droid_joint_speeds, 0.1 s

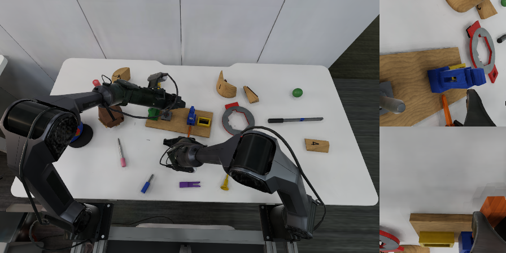R joints 64 128 -68 -62 43 -56, 283 -1 31, 57 -12 -81, 17 99 -3, 15. L joints -18 113 -65 -76 40 55, 379 32 155, 23 -73 -65, -32 -68 66, 32. Camera -12 3 765, 44 -2 -90, 0 -100 2

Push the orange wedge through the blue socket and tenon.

[-0.02, 0.02, -0.05, -0.04, 0.03, 0.07, 1.00, 0.00, 0.01, 0.00, 0.02, 0.01, 0.00, 0.68]
